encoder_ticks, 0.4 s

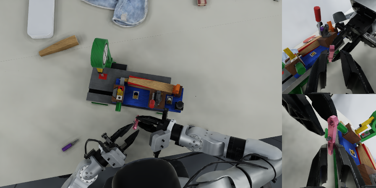R joints -22 -67 52 -35 3 -1 -6, 221 -18 79, 52 82 -23, 71 -27 66, 10. L joints -1 49 -33 -28 -3 -20 -9, 197 5 101, 50 -87 4, -78 -46 -43, 19. Camera 81 8 926, 25 -5 -97, -21 -98 0
1794,1283,2636,1651,2081,2036,1982,10,2031,2606,1674,1729,2013,1815,1949,19

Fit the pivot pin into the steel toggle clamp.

1794,1283,2636,1651,2081,2035,1982,0,2072,2642,1700,1738,1999,1757,1953,20
